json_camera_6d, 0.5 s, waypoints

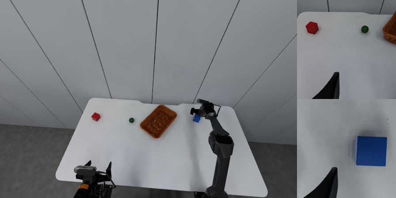R 406 130 1069, 11 35 93, 94 28 -22, 100. L -247 332 677, 5 -34 94, 100 5 -3, 100. Camera 1004, 2 -64 -77
{"right": {"position": [0.406, 0.130, 1.069], "rotation": [0.332, -0.896, 0.296, 0.937, 0.276, -0.216], "gripper": 0.100}, "left": {"position": [-0.247, 0.332, 0.677], "rotation": [0.034, -0.940, -0.339, 0.998, 0.049, -0.034], "gripper": 0.100}}

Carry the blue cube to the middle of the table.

{"right": {"position": [0.413, 0.156, 1.135], "rotation": [0.357, -0.887, 0.293, 0.927, 0.297, -0.232], "gripper": 0.100}, "left": {"position": [-0.247, 0.332, 0.677], "rotation": [0.034, -0.940, -0.339, 0.998, 0.048, -0.034], "gripper": 0.100}}
